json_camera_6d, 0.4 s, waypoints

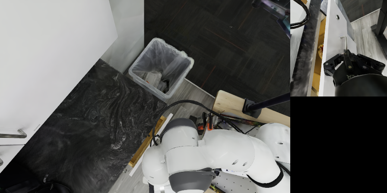R 57 344 1071, -9 -55 83, 65 60 46, 10. Camera 998, 1 -25 -97
{"arm": {"position": [0.057, 0.344, 1.071], "rotation": [0.752, -0.586, -0.301, 0.652, 0.599, 0.465], "gripper": 0.010}}

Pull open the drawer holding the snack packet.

{"arm": {"position": [0.079, 0.356, 1.067], "rotation": [0.743, -0.575, -0.343, 0.668, 0.599, 0.441], "gripper": 0.000}}
